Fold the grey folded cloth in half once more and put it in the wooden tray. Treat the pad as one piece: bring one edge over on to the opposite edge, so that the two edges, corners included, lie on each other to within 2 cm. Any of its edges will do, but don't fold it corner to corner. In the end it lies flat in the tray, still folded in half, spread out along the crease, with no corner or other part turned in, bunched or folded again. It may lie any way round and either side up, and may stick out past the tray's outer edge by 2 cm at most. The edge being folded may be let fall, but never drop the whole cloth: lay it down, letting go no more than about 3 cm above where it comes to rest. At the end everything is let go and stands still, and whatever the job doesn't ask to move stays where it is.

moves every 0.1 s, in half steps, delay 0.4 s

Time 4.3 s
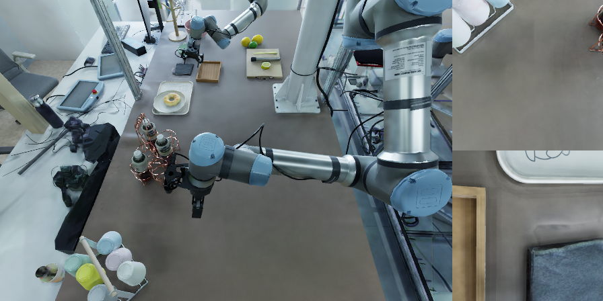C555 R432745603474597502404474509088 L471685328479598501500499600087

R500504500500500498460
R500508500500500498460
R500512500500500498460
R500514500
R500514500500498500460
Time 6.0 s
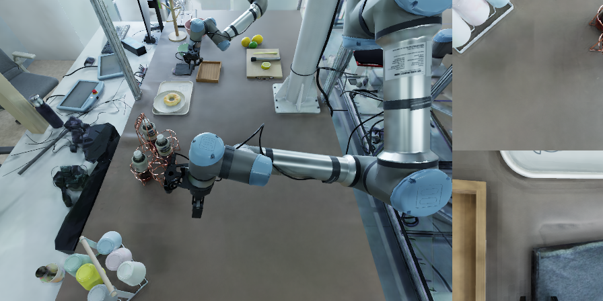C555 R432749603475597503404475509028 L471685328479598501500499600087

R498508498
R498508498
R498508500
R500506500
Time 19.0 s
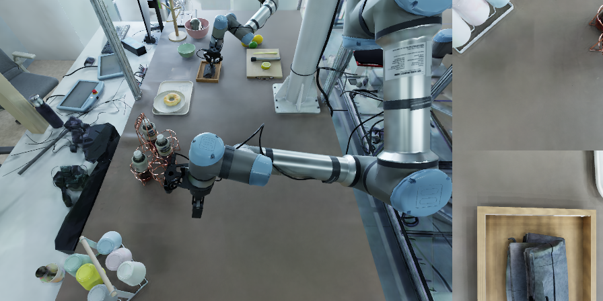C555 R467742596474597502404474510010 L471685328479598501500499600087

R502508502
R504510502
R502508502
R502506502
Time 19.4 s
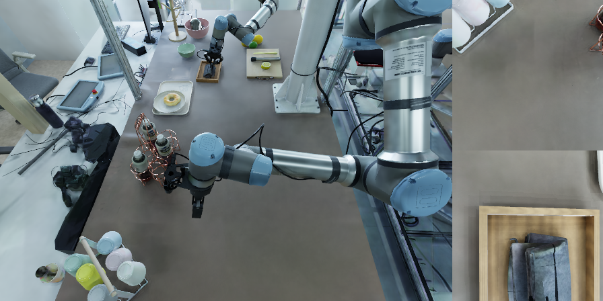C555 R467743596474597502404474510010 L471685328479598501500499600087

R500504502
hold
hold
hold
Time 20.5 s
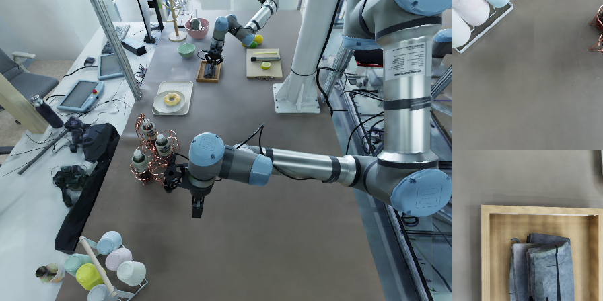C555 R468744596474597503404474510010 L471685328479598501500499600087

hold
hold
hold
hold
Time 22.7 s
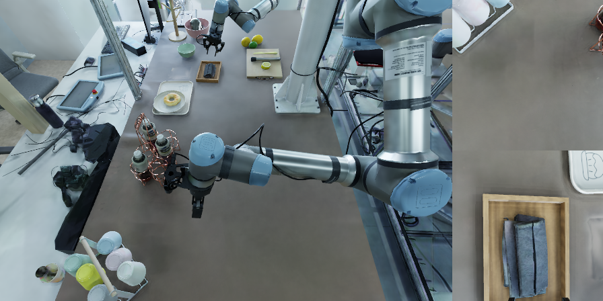C555 R468722603475597503404474510050 L471685328479598501500499600087

hold
hold
hold
hold
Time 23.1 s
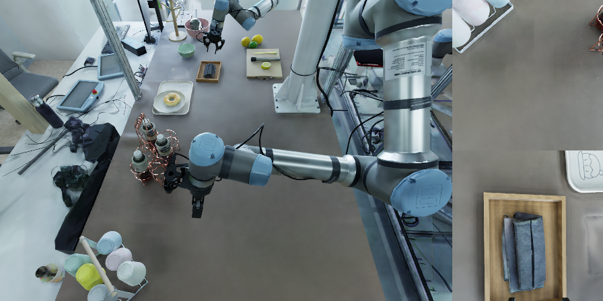C555 R469720604475597503404474510050 L471685328479598501500499600087

hold
hold
hold
hold
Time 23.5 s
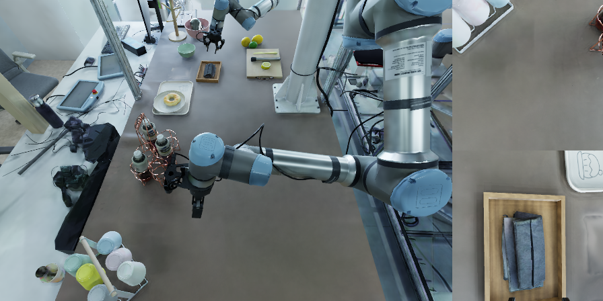C555 R469720604474597503404474510050 L471685328479598501500499600087

hold
hold
hold
hold
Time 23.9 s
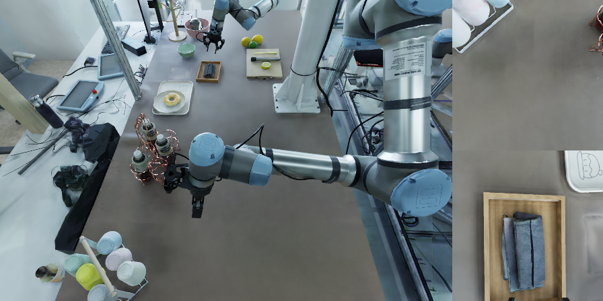C555 R469720604474597503404474510050 L471685328479598501500499600087

hold
hold
hold
hold
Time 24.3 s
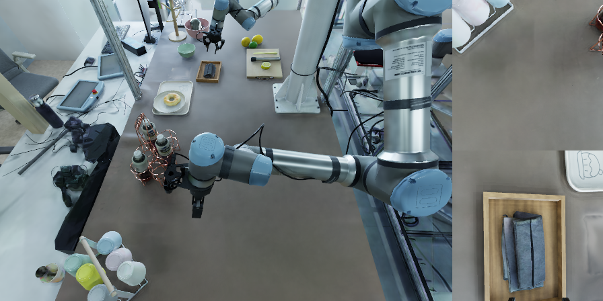C555 R469720604475597503404474511050 L471685328479598501500499600087

done
